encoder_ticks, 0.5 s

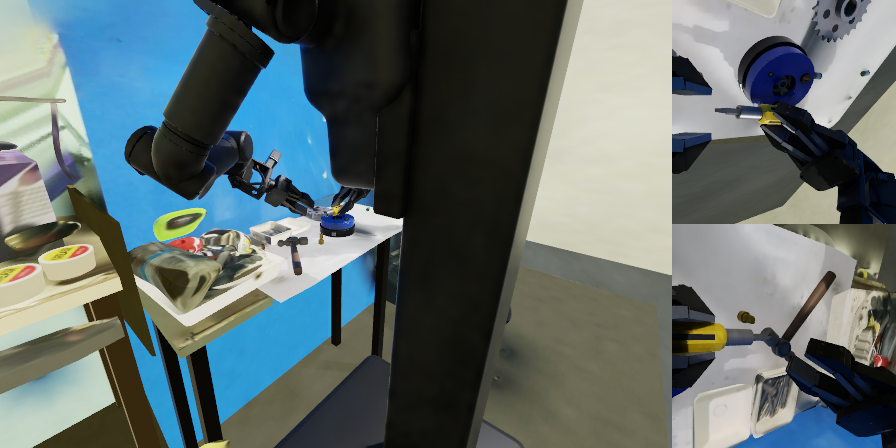R joints 41 -46 -2 -122 11 -7 49, 219 -185 98, 20 71 -68, 97 -3 26, 26. L joints -31 26 -55 -105 36 68 -50, 246 -64 122, -45 -70 -56, -76 -4 65, 33. Camera -402 537 393, 62 -70 -35, -75 -66 0
2511,1528,2022,665,2177,1969,2604,26,1694,2342,1427,854,2458,2826,1482,33

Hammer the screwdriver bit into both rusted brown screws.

2511,1528,2022,665,2177,1969,2604,0,1745,2376,1409,794,2528,2783,1726,34
